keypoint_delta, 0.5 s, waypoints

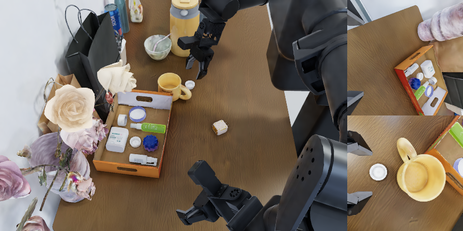R 74 881 913, -29 94 -19, -55 0 84, 66. L 33 799 337, -56 71 44, 62 0 79, 106. Camera 950, -1 79 61, 100 1 0

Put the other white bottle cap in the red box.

R498506498498501503502501495 L501500500499500498504500505
